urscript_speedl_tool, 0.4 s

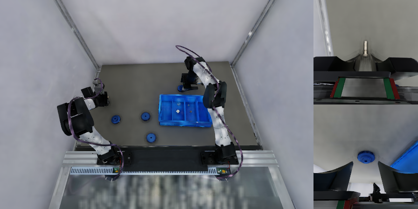R 165 818 604, -3 100 5, 0 5 -100, 83. L -414 836 498, 5 71 70, 100 0 -7, 31. Camera 855, -4 87 48, 100 4 0

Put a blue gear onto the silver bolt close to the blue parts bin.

speedl(in_tool([-0.001, -0.001, -0.003, 0.00, 0.01, 0.00]), a=5) # right
rq_move(0) # right
speedl(in_tool([0.000, 0.000, -0.001, 0.00, 0.00, 0.00]), a=5) # left
rq_move(157) # left
